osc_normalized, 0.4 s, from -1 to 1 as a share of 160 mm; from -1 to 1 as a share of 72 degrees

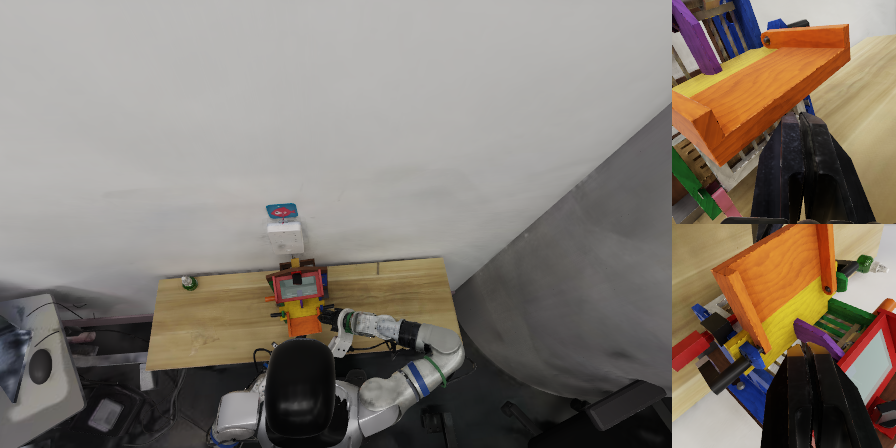R 224 -22 191, 24 68 -69, 4 70 71, 0. L 185 33 104, 79 -61 0, -57 -74 -35, 0. Camera 30 -40 1205, 43 -2 -90, -1 -100 2

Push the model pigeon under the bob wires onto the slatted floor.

[0.000, 0.000, 0.000, 0.000, 0.000, 0.000, 1.00, -0.021, -0.005, 0.220, 0.000, 0.000, 0.000, 1.00]
